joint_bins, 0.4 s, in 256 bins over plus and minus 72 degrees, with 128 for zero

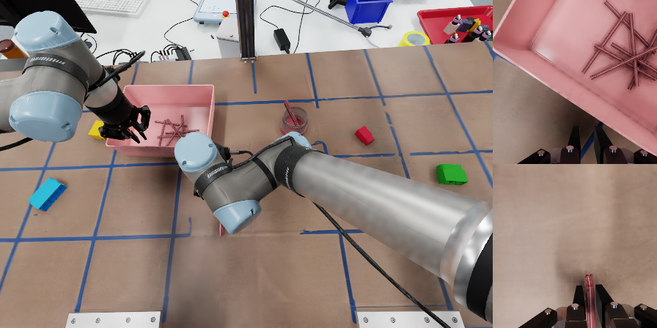R joints 126 -59 100 -132 -91 36, 419 94 19, 0 0 -100, 0 -100 0, 14. L joints -84 -102 -102 -65 90 -24, 559 304 167, 0 0 -100, 51 -86 0, 15. Camera 221 -17 704, 41 4 -91, -2 -100 -5

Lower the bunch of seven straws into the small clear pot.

128 128 128 127 128 128 36 128 128 128 128 128 128 45
